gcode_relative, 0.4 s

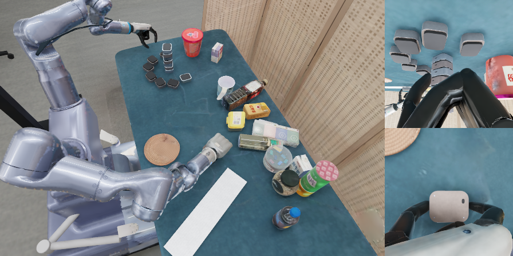R 465 -109 40, -18 33 -93, 87 50 1, 57, tips 8 89 126, -2 136 145, -13 80 91, -31 83 85, -46 81 73. L 376 556 100, 40 -55 -73, 81 59 0, 54, tips 14 90 123, 31 136 139, 33 73 86, 42 80 64, 57 79 56. Camera 252 -503 907, 17 50 -85, 95 -32 0

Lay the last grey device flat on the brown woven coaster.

T1 G91 G1 X-53.6 Y24.0 Z9.9 A0.5 B0.5 C1.9 S25.9
T2 G91 G1 X0.1 Y0.3 Z0.0 A0.0 B0.0 C0.0 S62.4
